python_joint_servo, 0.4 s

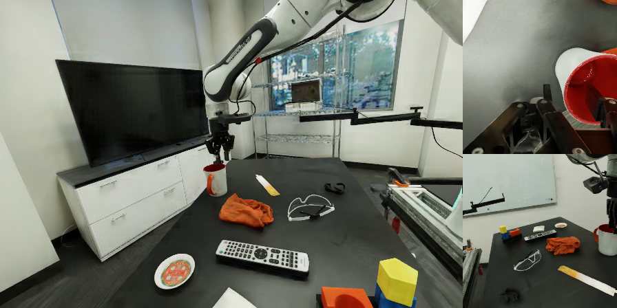R joints -21 36 3 -89 1 125 10, 668 -215 131, 1 7 -100, 50 86 7, 42. Camera 425 455 360, 28 -92 -28, -96 -25 -12
arm.servo_j([-0.375, 0.626, 0.051, -1.560, 0.021, 2.183, 0.175])
arm.gripper.move(0.042)

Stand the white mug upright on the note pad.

arm.servo_j([-0.374, 0.657, 0.050, -1.572, 0.021, 2.246, 0.174])
